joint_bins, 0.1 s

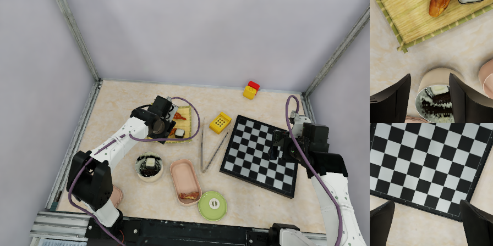R joints -1 65 65 -49 -1 -2, 286 -308 204, 64 1 -77, 1 -100 -1, 86. L joints -24 98 80 -49 -6 3, 351 175 125, 40 -7 -91, -40 -91 -11, 51. Camera -81 45 943, 53 2 -85, 8 -100 2

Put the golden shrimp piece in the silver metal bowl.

128 128 128 128 128 128 255 130 149 151 118 138 154 152
